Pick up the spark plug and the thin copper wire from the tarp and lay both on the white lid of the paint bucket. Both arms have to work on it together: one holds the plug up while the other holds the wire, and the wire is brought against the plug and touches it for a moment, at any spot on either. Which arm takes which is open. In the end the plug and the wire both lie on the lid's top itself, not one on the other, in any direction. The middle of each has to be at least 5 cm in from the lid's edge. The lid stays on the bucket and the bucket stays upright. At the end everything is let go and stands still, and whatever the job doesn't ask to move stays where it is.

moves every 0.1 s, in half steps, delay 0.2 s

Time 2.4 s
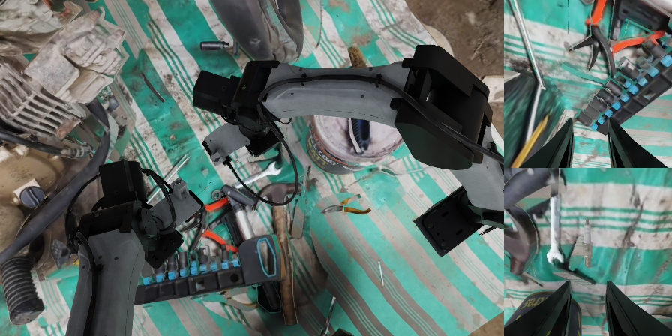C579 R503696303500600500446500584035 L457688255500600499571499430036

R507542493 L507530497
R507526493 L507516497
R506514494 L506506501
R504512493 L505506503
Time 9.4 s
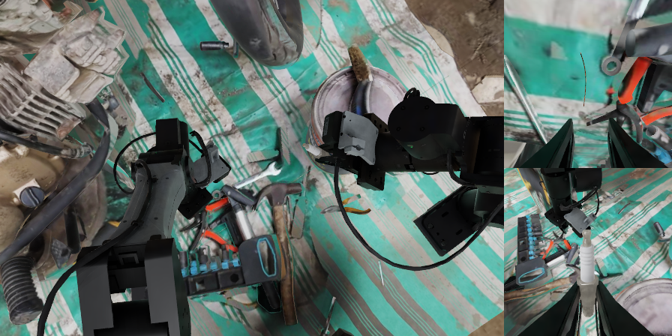C579 R528651285426566513517500598017 L467706275501600495568496427036

R500482504500504507490 L496490521506496501500
R498482503500502507490 L497490520506496501500
R501482503500502507490 L497490520506496501500
R501482503500502507490 L497490520506496501500
R500482504500502507490 L497490520506496501500
R501482503500502507490 L497490520506496501500
R499482502500502507490 L497490520506496501500
R499482502500502507490 L498492515
R501482503500504507490 L499494509
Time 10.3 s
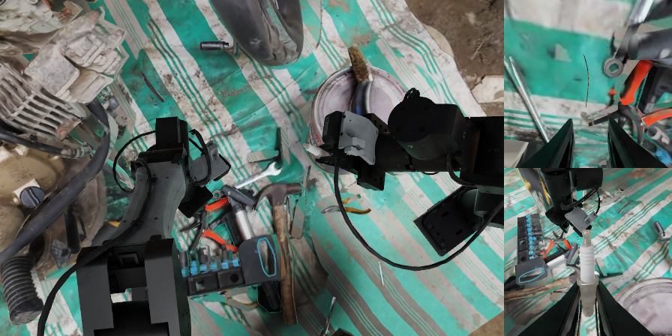C579 R528651285426566513518500598017 L467705277501600497569497428036

R501482503500502507490 L499496506
R500482504500502507490 L499496506
R501482503500502507490 L499496506
R499482502500502507490 L499496506
